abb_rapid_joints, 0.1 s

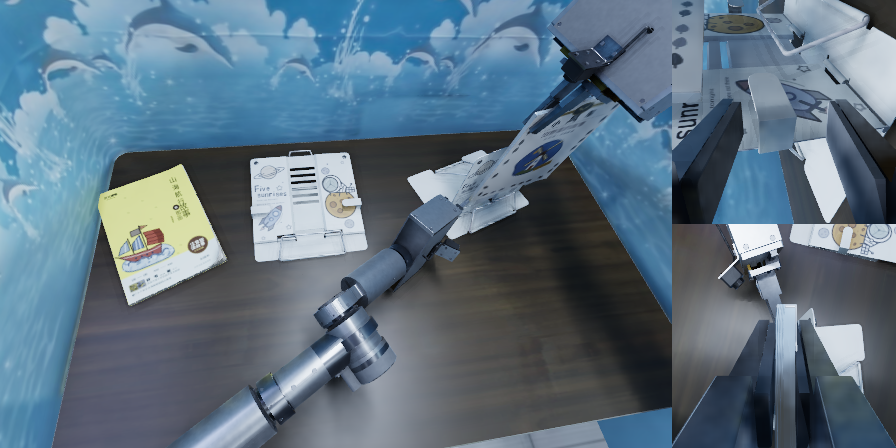R joints 161 -91 -82 -63 27 136 -86, 522 -198 278, -8 45 -89, 97 23 3, 5. L joints -98 -103 150 -77 13 20 73, 507 -154 65, 53 -79 -29, -20 22 -96, 32. Camera 228 129 581, 48 -13 -87, -14 -99 7
T_ROB_R: MoveAbsJ [161.3,-90.8,-81.7,-62.8,27.5,136.4,-85.8], vmax, fine, tool0;
T_ROB_R: g_MoveTo 5.3;
T_ROB_L: MoveAbsJ [-98.1,-102.6,150.2,-77.4,12.9,20.0,73.1], vmax, fine, tool0;
T_ROB_L: g_MoveTo 32.2;

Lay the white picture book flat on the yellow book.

T_ROB_R: MoveAbsJ [157.6,-92.6,-81.2,-72.1,27.6,138.4,-79.6], vmax, fine, tool0;
T_ROB_R: g_MoveTo 0.0;
T_ROB_L: MoveAbsJ [-94.1,-100.0,150.1,-86.5,16.6,27.3,72.4], vmax, fine, tool0;
T_ROB_L: g_MoveTo 39.4;
